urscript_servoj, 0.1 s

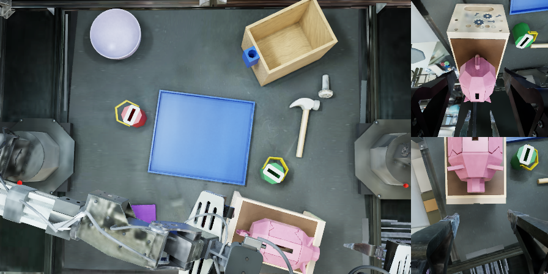R joints 64 -20 24 -29 80 82, -199 -259 237, 12 47 -87, 97 -23 0, 59. L joints -16 11 -11 0 60 -3, -142 -30 243, -14 -47 -87, 97 -25 -1, 60. Camera 0 -8 853, 7 3 -100, 1 -100 -3
servoj([1.1232, -0.3567, 0.4268, -0.5118, 1.4039, 1.4340]) # right
rq_move(3) # right
servoj([-0.2785, 0.1867, -0.1904, 0.0082, 1.0445, -0.0460]) # left
rq_move(2) # left

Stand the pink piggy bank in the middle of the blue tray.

servoj([1.1095, -0.3428, 0.4355, -0.5281, 1.3775, 1.4588]) # right
rq_move(0) # right
servoj([-0.2838, 0.1971, -0.2028, 0.0117, 1.0231, -0.0486]) # left
rq_move(3) # left
